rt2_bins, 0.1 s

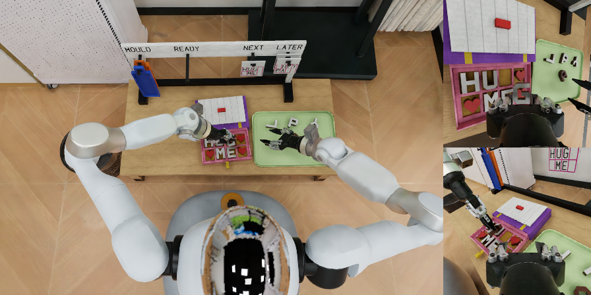R 464 -144 355, 42 67 -61, 72 -65 -22, 63. L 452 4 315, 3 -55 -83, 7 -83 55, 37. Camera 32 32 1584, 29 1 -96, 0 -100 -1

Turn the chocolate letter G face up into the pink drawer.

0 132 121 125 113 139 113 97 131 130 123 150 129 128 187
